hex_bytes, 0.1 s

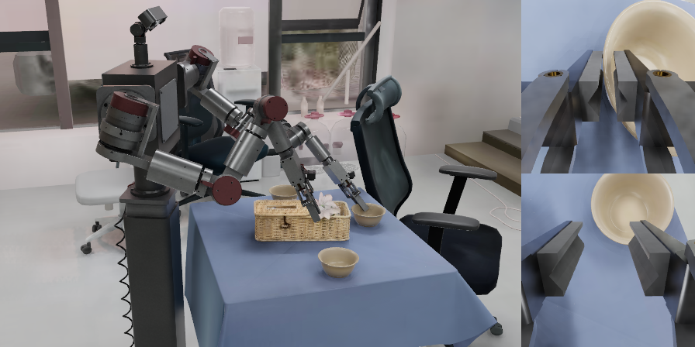R 162 688 1537, 43 90 -5, -11 0 -99, 33. L 367 817 1888, 62 75 -24, 15 -40 -90, 8. Camera 857, 0 34 94, 100 0 0

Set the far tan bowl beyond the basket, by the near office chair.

8008008008008008009647FA809794803802809B33
